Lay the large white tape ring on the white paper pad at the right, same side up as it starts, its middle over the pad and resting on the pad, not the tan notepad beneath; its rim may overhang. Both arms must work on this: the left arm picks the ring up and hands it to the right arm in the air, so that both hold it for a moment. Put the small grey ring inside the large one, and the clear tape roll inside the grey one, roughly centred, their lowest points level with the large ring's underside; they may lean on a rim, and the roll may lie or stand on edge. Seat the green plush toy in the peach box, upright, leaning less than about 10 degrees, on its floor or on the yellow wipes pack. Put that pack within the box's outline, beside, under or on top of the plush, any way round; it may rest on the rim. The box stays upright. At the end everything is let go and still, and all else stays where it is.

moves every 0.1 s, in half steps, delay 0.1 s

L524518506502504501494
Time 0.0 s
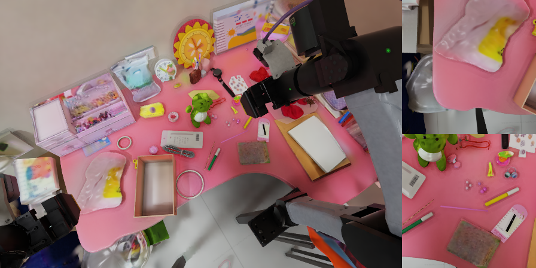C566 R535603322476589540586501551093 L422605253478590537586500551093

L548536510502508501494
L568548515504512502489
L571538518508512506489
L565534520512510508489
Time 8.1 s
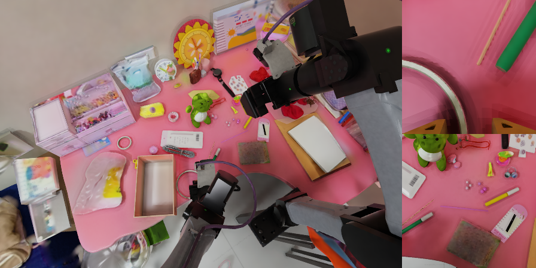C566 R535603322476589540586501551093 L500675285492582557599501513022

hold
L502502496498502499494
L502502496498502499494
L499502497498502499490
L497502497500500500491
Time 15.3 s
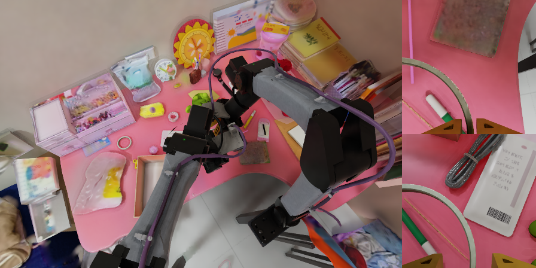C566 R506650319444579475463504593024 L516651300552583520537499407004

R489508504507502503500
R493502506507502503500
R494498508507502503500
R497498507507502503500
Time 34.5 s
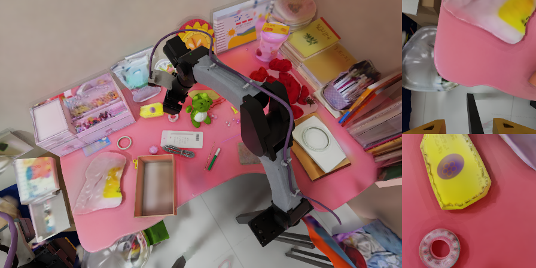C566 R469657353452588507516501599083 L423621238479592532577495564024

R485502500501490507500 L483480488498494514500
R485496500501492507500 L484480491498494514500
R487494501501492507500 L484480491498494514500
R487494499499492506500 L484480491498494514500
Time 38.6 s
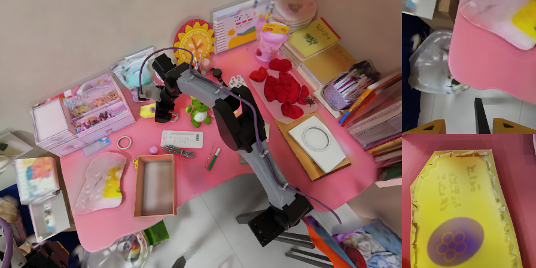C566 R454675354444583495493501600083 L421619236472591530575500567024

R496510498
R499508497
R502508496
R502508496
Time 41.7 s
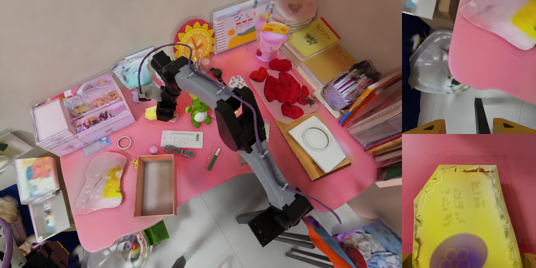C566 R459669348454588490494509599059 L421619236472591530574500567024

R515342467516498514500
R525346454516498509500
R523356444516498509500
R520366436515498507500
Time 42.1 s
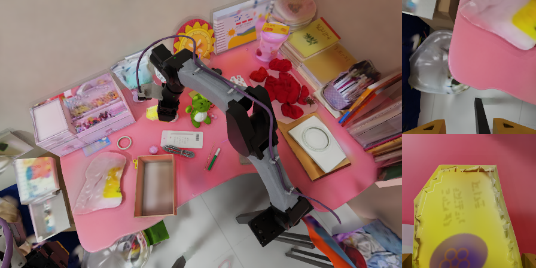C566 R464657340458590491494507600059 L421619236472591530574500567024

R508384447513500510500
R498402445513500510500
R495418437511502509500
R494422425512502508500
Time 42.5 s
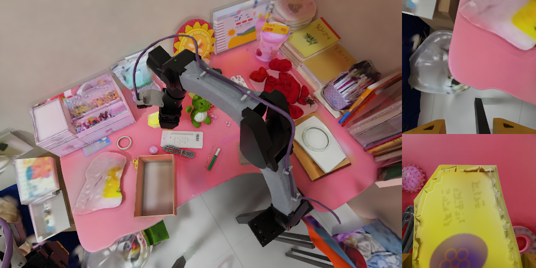C566 R468652329464593491492507599059 L421619236472591530574500567024

R484420451513504515500
R480416456516504518500
R482422452515506515500
R482426437516506514500
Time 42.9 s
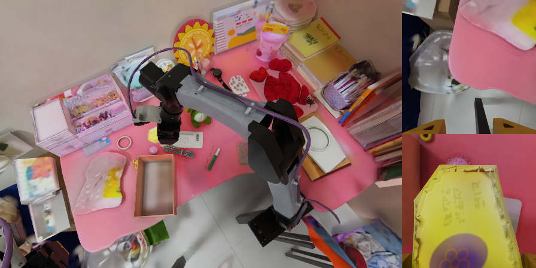C566 R470651316471595490492508599059 L421619236472591530574500567024

R475424454516504518500
R472424450515504520500
R474426449513506519500
R478430437512508516500
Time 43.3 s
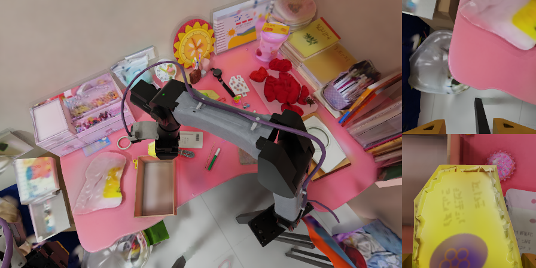C566 R470650305477597492491506599059 L421619236472591530574500567024

R476430452512506518500
R473434447512506518500
R476440450510508517500
R477442448510508517500
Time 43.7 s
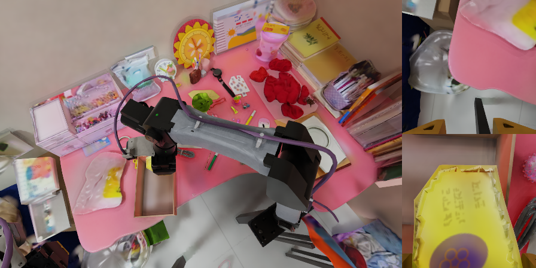C566 R469650294481598494491504599059 L421619236472591530574500567024

R474442451507506518500
R474438471507506523500
R475442482505508522500
R475446487505508522500
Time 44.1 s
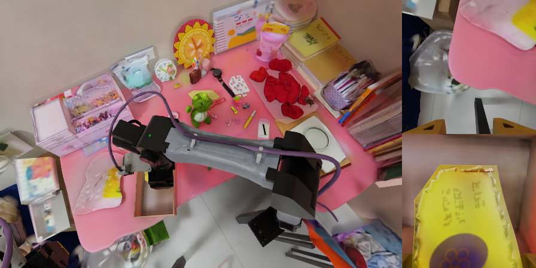C566 R468650286484599495491504600059 L421619236472591530574500567024

R472448483505506522500
R473450481505504522500
R472448485505504524500
R470448489505504524500
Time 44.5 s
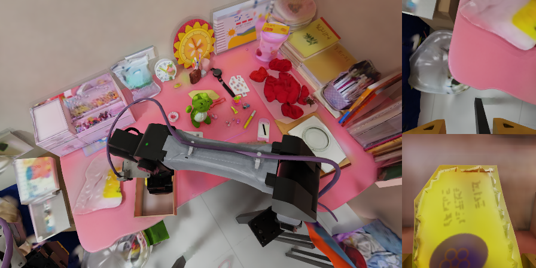C566 R468652282486599496492503600059 L421619236472591530574500567024

R469448491503504523500
R467448490503504523500
R468448494503504523500
R470448500502504525500
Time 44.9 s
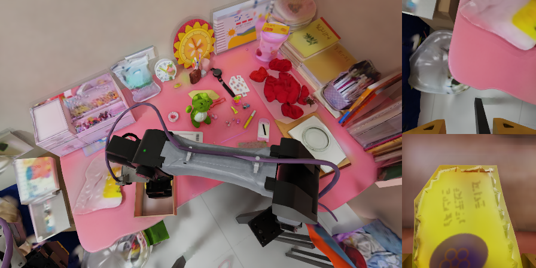C566 R468652280487599497492502600059 L421619236472591530574500567024

R471448502502502525500
R470448504502502525500
R470448504502502525500
R470448504502502525500
R472450503503502523500
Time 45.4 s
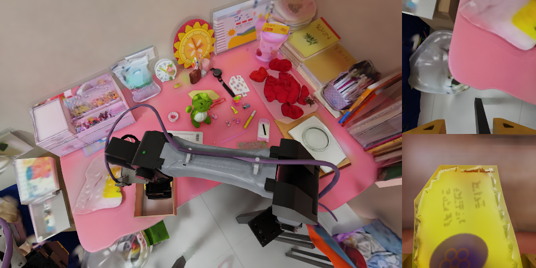C566 R468651280486599497493502600059 L421619236472591530574500567024

R474454504502502521500
R479468504502502516500
R484484502500500509500
R491496500
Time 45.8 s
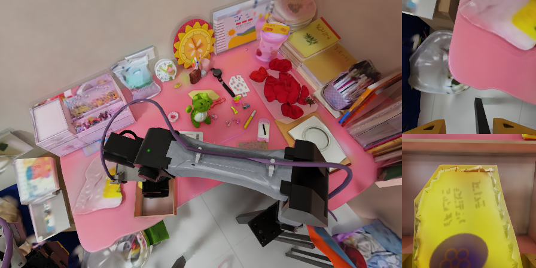C566 R465646280478597499494499600059 L421619236472591530574500567024

R496498500
hold
R499504497
R499504497
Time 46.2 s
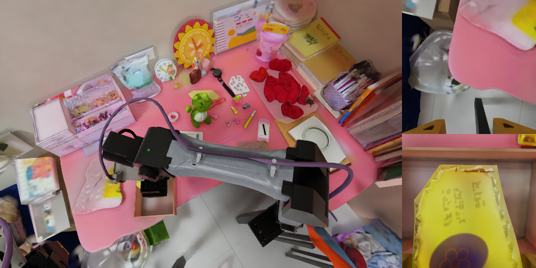C566 R464645280476597499494499600059 L421619236472591530574500567024

R501504498
R501504498
R501506498
R502504501
R502504501
R502504501
R499508497
R497512497
R497520497
R495528496
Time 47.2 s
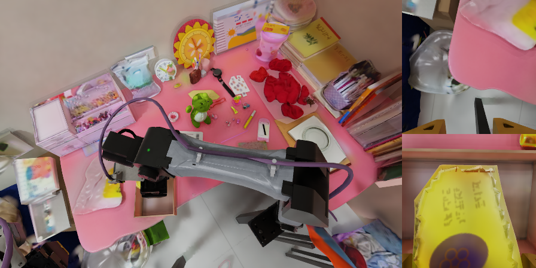C566 R464645280476597499494500600059 L421619236472591530574500567024

R498542495
R503556493
R506570492498500495500
R505576494
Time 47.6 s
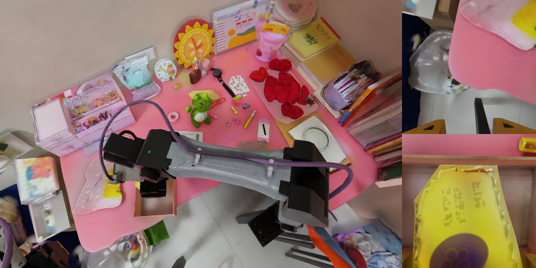C566 R463648280475597499493499600059 L421619236472591530574500567024

R502580495
R500580496
R500572496
R500566496
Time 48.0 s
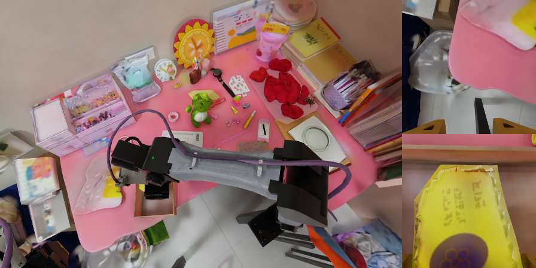C566 R464657280475597499493499600058 L421619236472591530574500567024

R501560494
R502556495
R507554494499500493500
R510550493499500493500
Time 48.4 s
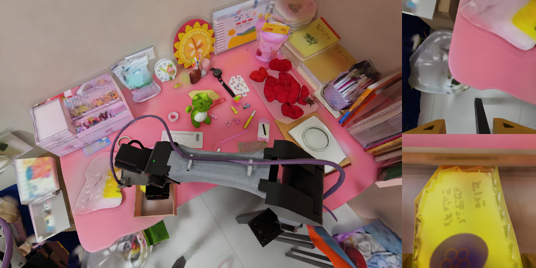C566 R463661281473596499493499600058 L421619236472591530574500567024

R510548491497500492500
R510548491499500493500
R510550491499500493500
R512548492497500492500
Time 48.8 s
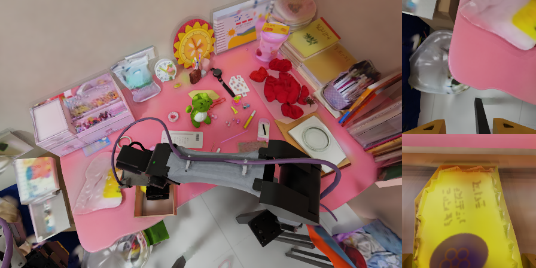C566 R462664280473596499493499600058 L421619236472591530574500567024

R512540492497500492500
R512534492499500493500
R512532492499500493500
R514532493499502493500
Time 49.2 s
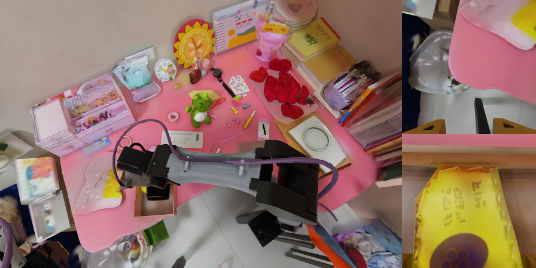C566 R462665280473596499493499600058 L421619236472591530574500567024

R514532493497500492500
R512528492499500493500
R509518495
R505506498
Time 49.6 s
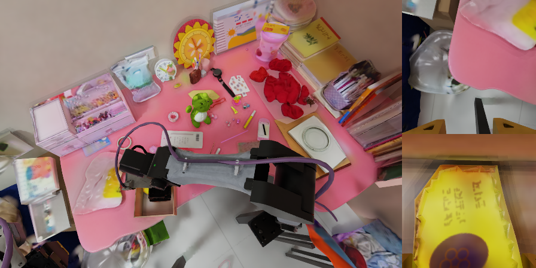C566 R464669279476597498493500600058 L421619236472591530574500567024

hold
hold
hold
R501500503500502500514
R501500503500502500510
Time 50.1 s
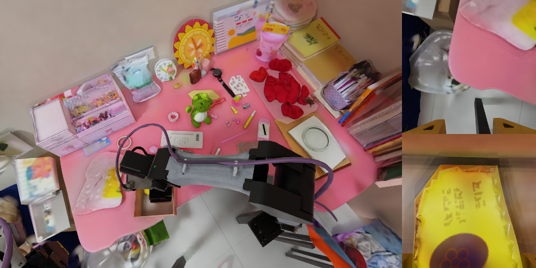C566 R464669279476597498493500600062 L421619236472591530574500567024

R501500503500502500506
hold
hold
hold
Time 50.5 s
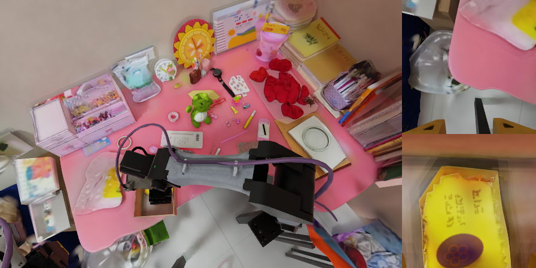C566 R464669279476597498494500600069 L421619236472591530574500567024

hold
R502488501
R500476500
R500454500
R500434500
R497406501
R499388502
R494382513500496504495
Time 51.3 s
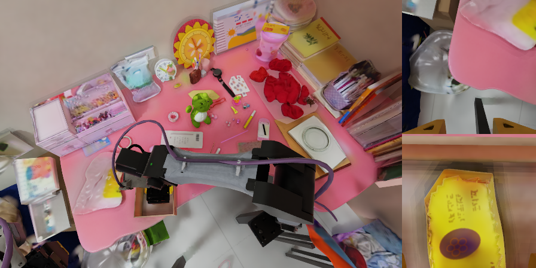C566 R462663280477597498494500600069 L421619236472591530574500567024

R489382524500494509495
R479408543499488513489
R474434558498482514489
R470458561496478514489
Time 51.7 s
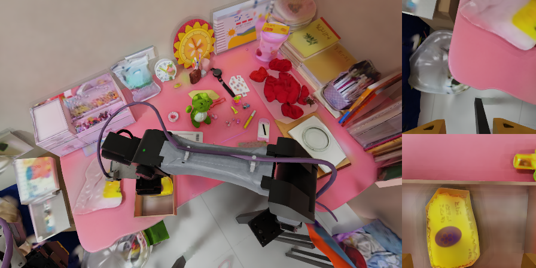C566 R458648286470595499493499600055 L421619236472591530574500567024

R462482560494474513489
R457492557492472512489
R452488559493470515489
R463484538494476513490
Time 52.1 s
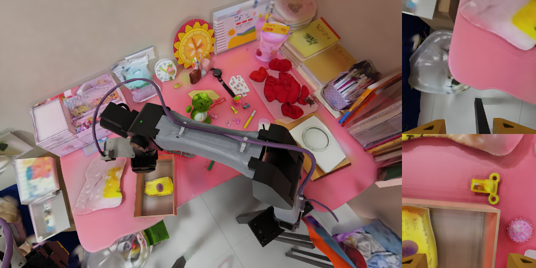C566 R451648298464593495485499599039 L421619236472591530574500567024

R464490536493474515489
R463500538493472516489
R455506546492472518491
R461528548491472520500
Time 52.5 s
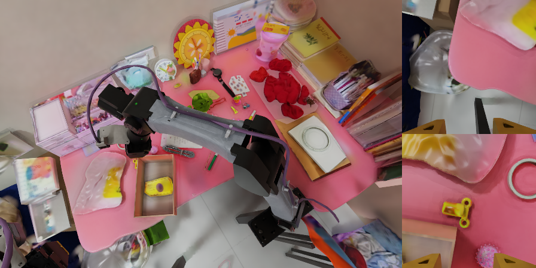C566 R444648306458590490476500597024 L421619236472591530574500567024

R466534537491472520500
R466534527493474521500
R463524523495476522500
R467502516497480521500
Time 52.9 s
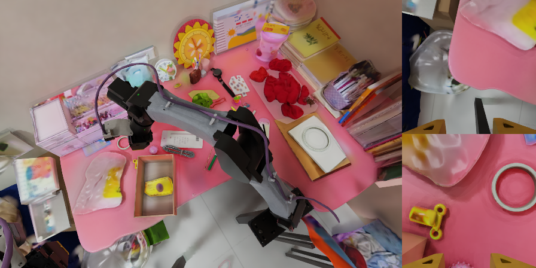C566 R442658312456588482468504595023 L421619236472591530574500567024

R467496514499484522500
R472496514500486520500
R474502515498486519500
R477508516498488514500
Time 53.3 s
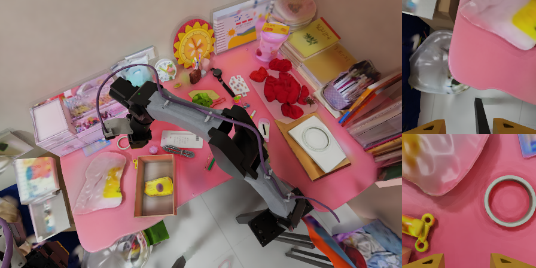C566 R440659314452585479464503593023 L421619236472591530574500567024

R478506514498488514500
R478500514500490515500
R477496512500490515500
R479498513500490515500
